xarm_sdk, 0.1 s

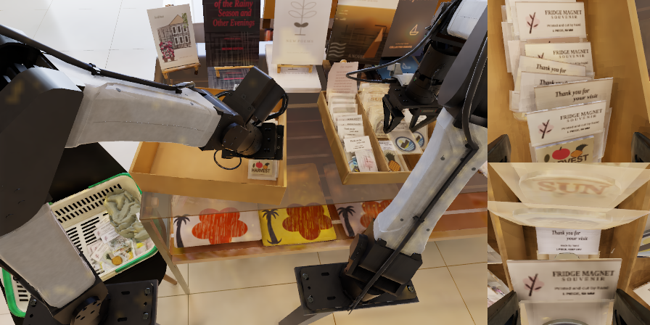R 311 -415 81, -11 1 -99, -2 -100 -1, 61. L 282 -85 75, 44 -38 -82, -29 -92 27, 77. Camera -94 8 572, 56 -9 -82, -10 -99 4
right.set_servo_cartesian([311.0, -414.5, 81.3, -179.7, 6.1, -0.9])
right.set_gripper_position(524)
left.set_servo_cartesian([281.6, -85.0, 75.1, 161.7, -30.7, -7.8])
left.set_gripper_position(663)

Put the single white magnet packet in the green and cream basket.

right.set_servo_cartesian([305.0, -413.1, 88.4, -179.7, 6.9, -0.8])
right.set_gripper_position(484)
left.set_gripper_position(656)
